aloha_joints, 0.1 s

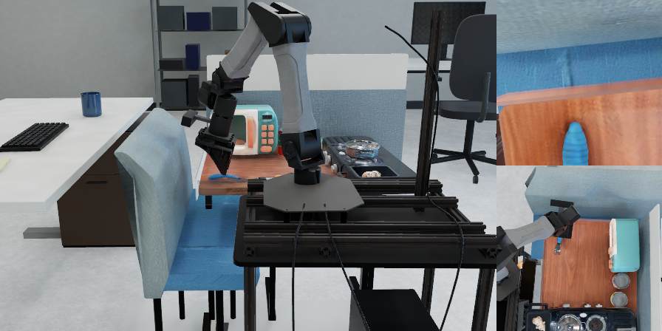R joints 39 101 57 -34 -10 -44, 240 194 34, 4 26 -96, 99 -10 2, 50. Camera -1112 144 446, 96 -1 -29, -1 -100 0
[0.681, 1.769, 0.994, -0.589, -0.179, -0.773, 0.68]

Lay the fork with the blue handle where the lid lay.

[0.688, 1.831, 0.974, -0.561, -0.176, -0.759, 0.69]
